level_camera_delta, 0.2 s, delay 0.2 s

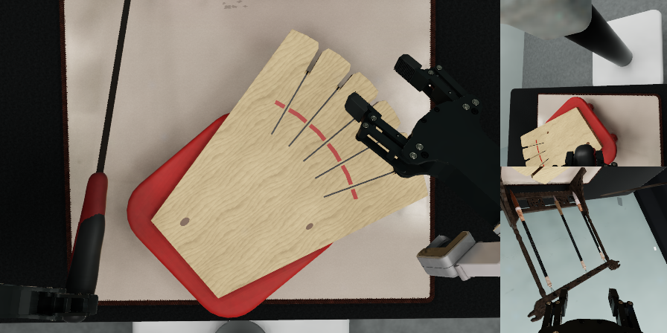R 121 525 18, -66 36 65, -74 -41 -53, 55. L -156 575 -177, 50 82 -28, -86 50 -6, 30. Camera 852, 2 100 -9, 100 -2 0

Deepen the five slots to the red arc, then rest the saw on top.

R462465479533466463499 L556419549473461474470
